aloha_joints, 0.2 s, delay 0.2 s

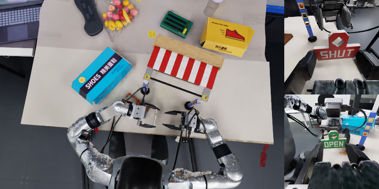R joints -33 -80 48 -11 72 -17 60, 225 -72 123, 1 99 -11, 100 -2 -3, 45. L joints -45 54 -45 -18 -50 15 -47, 223 -30 86, -8 -95 -29, -100 9 -2, 72. Camera 154 24 919, 19 3 -98, 17 -99 1
[-0.784, 0.940, -0.787, -0.316, -0.875, 0.257, -0.822, 0.86, -0.579, -1.390, 0.834, -0.193, 1.259, -0.295, 1.040, 0.54]

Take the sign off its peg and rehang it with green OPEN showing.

[-0.783, 0.944, -0.776, -0.292, -0.885, 0.244, -0.839, 0.73, -0.589, -1.392, 0.831, -0.199, 1.253, -0.287, 1.036, 0.55]
